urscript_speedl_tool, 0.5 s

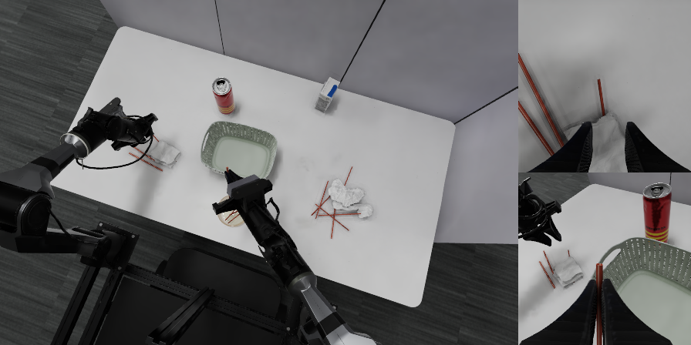R -74 720 150, -50 41 76, 87 25 43, 2. L -340 861 306, 7 97 24, 80 -20 56, 23. Camera 945, 0 98 22, 100 0 0

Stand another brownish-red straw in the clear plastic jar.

speedl(in_tool([0.000, 0.000, 0.000, 0.00, 0.00, 0.00]), a=5) # right
rq_move(255) # right
speedl(in_tool([0.051, -0.066, 0.013, 0.23, -0.12, -0.37]), a=5) # left
rq_move(195) # left
